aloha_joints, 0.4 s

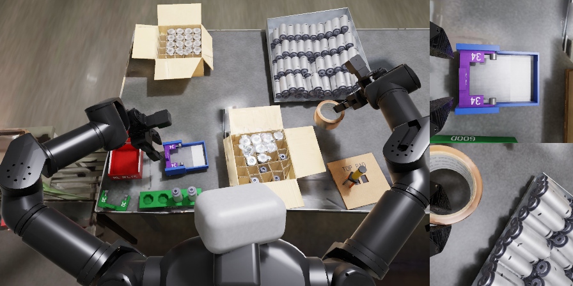R joints 69 -140 -48 -48 -77 39 47, 630 -420 155, 31 21 -93, 58 -82 0, 16. L joints 59 123 49 -106 53 37 -45, 466 248 116, 6 -30 -95, -99 -16 -1, 51. Camera -38 29 1153, 46 2 -89, 1 -100 -1
[1.030, 2.146, 0.847, -1.846, 0.921, 0.646, -0.780, 0.56, 1.207, -2.436, -0.846, -0.845, -1.337, 0.683, 0.829, 0.18]

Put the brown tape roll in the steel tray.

[1.030, 2.146, 0.849, -1.848, 0.922, 0.645, -0.779, 0.56, 1.424, -2.490, -0.877, -0.694, -1.373, 0.555, 0.789, 0.00]
